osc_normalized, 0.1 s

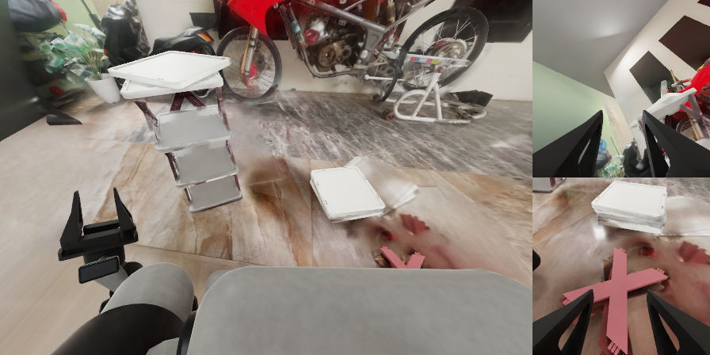R 210 -461 137, 80 37 -47, 42 -91 2, 62. L 255 361 488, 57 -4 82, 52 -76 -40, 45. Base. Camera 64 58 733, 70 2 -71, 2 -100 -1

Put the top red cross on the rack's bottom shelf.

[-0.005, -0.014, -0.023, -0.011, -0.007, -0.006, -0.39, 0.000, 0.000, 0.000, 0.000, 0.000, 0.000, -0.02, 0.000, 0.000, 0.000]
